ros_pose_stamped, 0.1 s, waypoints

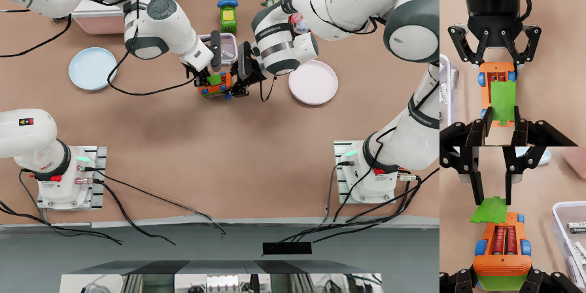R 283 -38 56, 2 73 -68, 100 -2 1, 61. L 272 29 122, 0 -26 -96, -100 2 -1, 35. Camera -242 -14 1030, 28 0 -96, -2 -100 -1
right_pose: {position: {x: 0.2832, y: -0.0384, z: 0.0557}, orientation: {x: -0.652, y: -0.644, z: -0.288, w: 0.278}}
right_gripper: {position: 0.0609}
left_pose: {position: {x: 0.2716, y: 0.0286, z: 0.1217}, orientation: {x: 0.694, y: -0.707, z: 0.096, w: 0.092}}
left_gripper: {position: 0.0345}

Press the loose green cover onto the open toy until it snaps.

right_gripper: {position: 0.0212}
left_pose: {position: {x: 0.2826, y: 0.0140, z: 0.1153}, orientation: {x: 0.698, y: -0.701, z: 0.110, w: 0.096}}
left_gripper: {position: 0.0000}
